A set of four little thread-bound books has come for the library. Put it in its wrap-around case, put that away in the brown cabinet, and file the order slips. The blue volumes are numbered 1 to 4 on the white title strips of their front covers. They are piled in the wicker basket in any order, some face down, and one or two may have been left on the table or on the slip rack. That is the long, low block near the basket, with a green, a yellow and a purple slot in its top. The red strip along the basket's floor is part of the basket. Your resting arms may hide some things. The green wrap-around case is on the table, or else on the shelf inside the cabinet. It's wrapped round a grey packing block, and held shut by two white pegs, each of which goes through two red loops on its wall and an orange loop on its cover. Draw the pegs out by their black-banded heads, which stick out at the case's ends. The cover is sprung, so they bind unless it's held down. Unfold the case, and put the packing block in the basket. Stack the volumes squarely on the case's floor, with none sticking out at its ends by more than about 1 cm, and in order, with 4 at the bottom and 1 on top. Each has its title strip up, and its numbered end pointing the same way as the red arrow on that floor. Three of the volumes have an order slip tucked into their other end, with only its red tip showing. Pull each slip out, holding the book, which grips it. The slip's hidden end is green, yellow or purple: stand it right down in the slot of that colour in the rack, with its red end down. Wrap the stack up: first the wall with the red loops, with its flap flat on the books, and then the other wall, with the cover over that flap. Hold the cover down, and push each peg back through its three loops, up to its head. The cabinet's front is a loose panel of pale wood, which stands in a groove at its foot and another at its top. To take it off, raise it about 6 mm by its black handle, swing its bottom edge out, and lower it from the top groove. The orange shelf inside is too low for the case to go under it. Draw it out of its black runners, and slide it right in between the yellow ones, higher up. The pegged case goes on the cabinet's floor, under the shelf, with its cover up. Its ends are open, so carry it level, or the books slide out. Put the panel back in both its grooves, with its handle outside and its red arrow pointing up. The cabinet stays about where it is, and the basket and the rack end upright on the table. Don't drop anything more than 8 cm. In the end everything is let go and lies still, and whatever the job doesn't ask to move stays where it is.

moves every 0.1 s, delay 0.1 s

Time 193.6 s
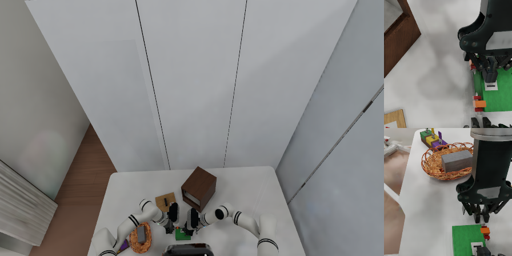C547 R480807338438578499498500600000e572721311 L465811342524597501502500400009e410725301

R502502499 L506500500
R502502499 L504500500
R502503499 L503500500
R502503499 L503500499
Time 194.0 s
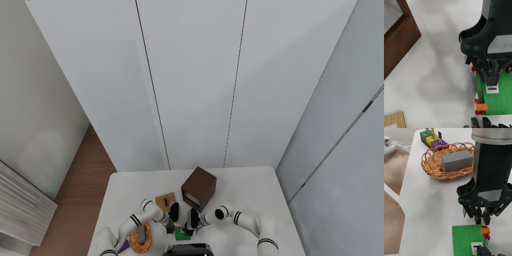C547 R480807338438578499498500600000e572721311 L465811342524597501502500400009e410725302

R502502499 L503499499
R502502499 L503499499
R502502499 L503499499
R502502499 L503500500
R502503499 L503499500
R502500499 L503499500500501499516
R502497499 L503500499500501499516
R502495499 L502500500500500500514
R501494501 L497500501
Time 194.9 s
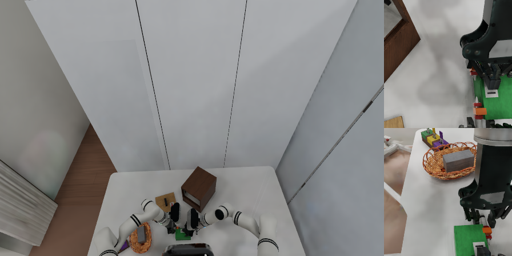C547 R480806337438579498498501600000e573720311 L467811342525597501502500400024e411725302

R503487502 L498500500
R505481503
R523477504 L498498500
R540475503 L497495500
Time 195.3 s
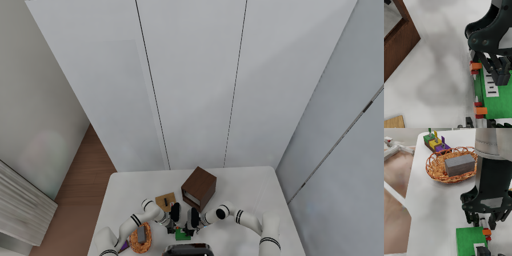C547 R482799336438578497497501600000e578716311 L466811342524597501502500400024e411724302

R552477503 L497493500
R553478503e539486478 L498492501
R543483502e530490480 L495485499500500497535
R533489499 L493479498500500494535
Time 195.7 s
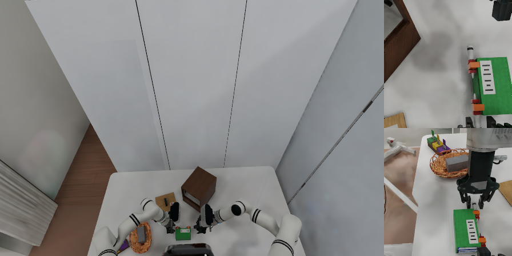C547 R501791336438579498497500600000e590710306 L466807342526597501501501400035e407724300

R517493500 L487481492500499482524
R506497503 L484483486500499470506
R501499502 L479488481498496465500
R500498502 L483489481497496465500
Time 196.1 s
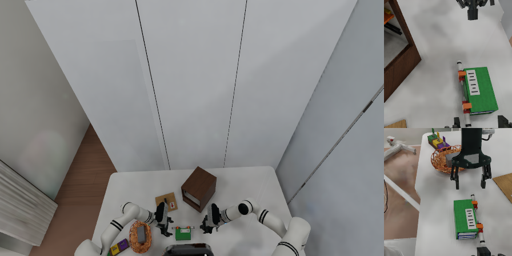C547 R505789336439579498498501600000e594709303 L461799337559581501498502400059e397726290

R500498502 L499500488498496478500
R500499502 L514510495498497490500
L515507498499500496500
L505503499
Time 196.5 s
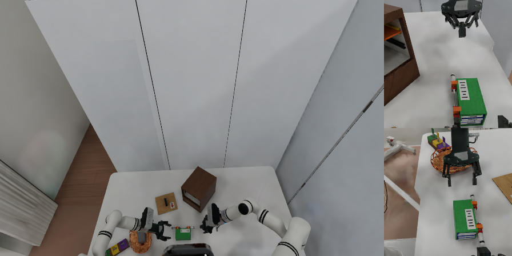C547 R505789336439579498498501600000e594709303 L463800334574567501502500400059e396729282

hold
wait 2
L510503501
L520507501
L534512500
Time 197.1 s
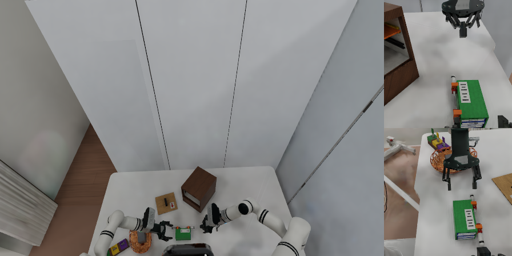C547 R505789336439579498498501600000e594709303 L466802334574567501502499400059e399731283

L542516500
L534513500
L520510500
L511510501
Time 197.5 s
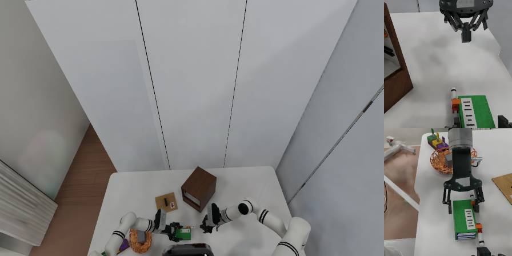C547 R505789336439579498498501600000e594709303 L479807335574567501502500400059e405734285

L512510500
L508506500501500500478
L503502500501500500478
L499501500500500500485
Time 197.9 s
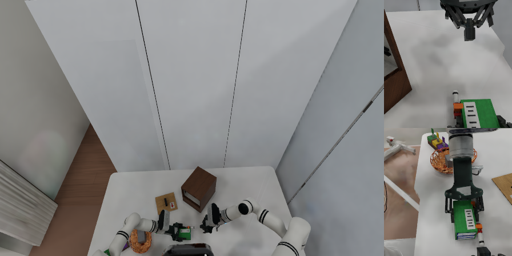C547 R505789336439579498498501600000e594709303 L482809335575567502502500400050e408735285

L499501500500500500488
L499501499500500501488
L499501499500500501488
hold
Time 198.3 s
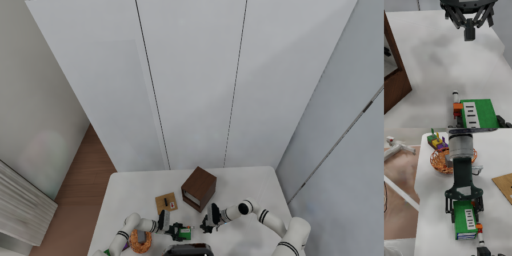C547 R505789336439579498498501600000e594709303 L482809335574567502502500400050e408735285

hold
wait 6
L500498500
L500495500
L500493500
